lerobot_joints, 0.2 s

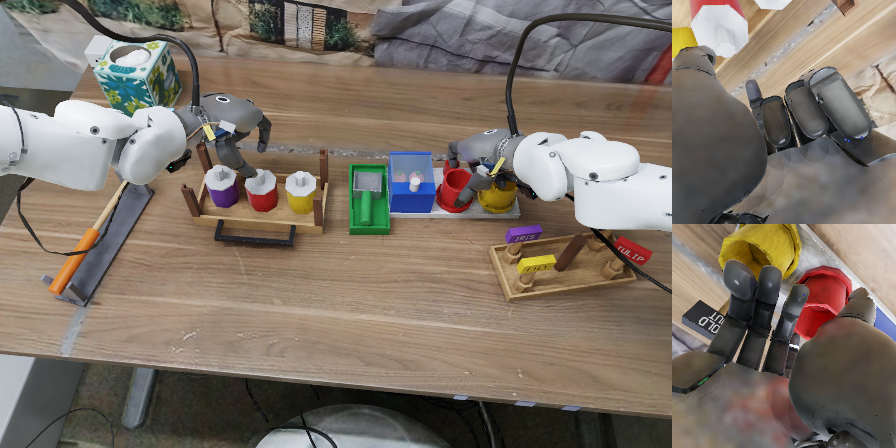R joints 28 -37 -116 -82 5 -19 11, 673 -110 63, -3 44 -90, 100 7 0, 73, tips -64 120 240, -64 211 238, -92 134 186, -105 129 162, -108 128 139. L joints -50 53 146 -93 -15 6 19, 633 254 124, 8 5 -100, 100 -4 8, 38, tips -74 137 220, -73 188 220, -36 153 135, -15 153 131, 1 157 123. Camera 98 48 786, 54 7 -84, 12 -99 0
{"right_j1.pos": 28.0, "right_j2.pos": -37.1, "right_j3.pos": -116.2, "right_j4.pos": -81.5, "right_j5.pos": 5.3, "right_j6.pos": -19.1, "right_j7.pos": 10.9, "right_grip.pos": 77, "right_thumb_x.pos": -63.7, "right_thumb_y.pos": 120.3, "right_thumb_z.pos": 239.8, "right_index_x.pos": -63.7, "right_index_y.pos": 211.1, "right_index_z.pos": 238.4, "right_middle_x.pos": -91.7, "right_middle_y.pos": 133.9, "right_middle_z.pos": 185.8, "right_ring_x.pos": -105.0, "right_ring_y.pos": 129.2, "right_ring_z.pos": 162.1, "right_little_x.pos": -107.6, "right_little_y.pos": 127.6, "right_little_z.pos": 139.3, "left_j1.pos": -50.2, "left_j2.pos": 52.8, "left_j3.pos": 146.2, "left_j4.pos": -93.1, "left_j5.pos": -15.3, "left_j6.pos": 6.5, "left_j7.pos": 18.7, "left_grip.pos": 40, "left_thumb_x.pos": -73.6, "left_thumb_y.pos": 137.0, "left_thumb_z.pos": 219.6, "left_index_x.pos": -73.1, "left_index_y.pos": 188.3, "left_index_z.pos": 220.5, "left_middle_x.pos": -35.6, "left_middle_y.pos": 153.1, "left_middle_z.pos": 135.0, "left_ring_x.pos": -15.0, "left_ring_y.pos": 153.1, "left_ring_z.pos": 130.5, "left_little_x.pos": 1.4, "left_little_y.pos": 157.2, "left_little_z.pos": 122.9}

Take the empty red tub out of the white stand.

{"right_j1.pos": 27.4, "right_j2.pos": -36.5, "right_j3.pos": -115.9, "right_j4.pos": -81.4, "right_j5.pos": 5.7, "right_j6.pos": -20.6, "right_j7.pos": 10.7, "right_grip.pos": 36, "right_thumb_x.pos": -68.4, "right_thumb_y.pos": 132.2, "right_thumb_z.pos": 238.3, "right_index_x.pos": -69.3, "right_index_y.pos": 197.6, "right_index_z.pos": 236.8, "right_middle_x.pos": -91.7, "right_middle_y.pos": 133.9, "right_middle_z.pos": 185.8, "right_ring_x.pos": -105.0, "right_ring_y.pos": 129.2, "right_ring_z.pos": 162.1, "right_little_x.pos": -107.5, "right_little_y.pos": 127.6, "right_little_z.pos": 139.1, "left_j1.pos": -50.2, "left_j2.pos": 52.8, "left_j3.pos": 146.2, "left_j4.pos": -93.1, "left_j5.pos": -15.3, "left_j6.pos": 6.5, "left_j7.pos": 18.7, "left_grip.pos": 39, "left_thumb_x.pos": -73.7, "left_thumb_y.pos": 136.8, "left_thumb_z.pos": 219.6, "left_index_x.pos": -72.9, "left_index_y.pos": 187.9, "left_index_z.pos": 220.4, "left_middle_x.pos": -35.7, "left_middle_y.pos": 153.1, "left_middle_z.pos": 134.9, "left_ring_x.pos": -15.0, "left_ring_y.pos": 153.1, "left_ring_z.pos": 130.5, "left_little_x.pos": 1.4, "left_little_y.pos": 157.2, "left_little_z.pos": 123.0}
